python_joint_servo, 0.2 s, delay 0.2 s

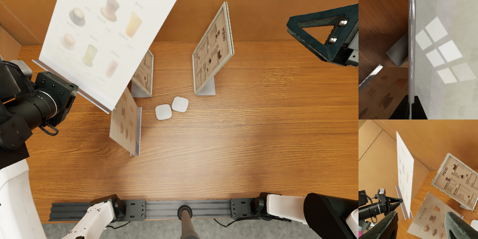R joints -10 90 137 -73 -63 22, 300 -155 557, 56 81 -19, 49 -51 -70, 44. L joints 14 72 97 -71 15 -45, 299 282 377, 73 -10 -68, 52 -57 63, 4. Camera 67 29 793, 34 0 -94, -1 -100 0
right.servo_j([-0.181, 1.579, 2.386, -1.269, -1.101, 0.388])
right.gripper.move(0.044)
left.servo_j([0.237, 1.251, 1.701, -1.235, 0.266, -0.782])
left.gripper.move(0.004)

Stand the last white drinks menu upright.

right.servo_j([-0.181, 1.579, 2.382, -1.268, -1.101, 0.388])
right.gripper.move(0.045)
left.servo_j([-0.056, 1.376, 1.856, -1.219, 0.359, -0.554])
left.gripper.move(0.000)
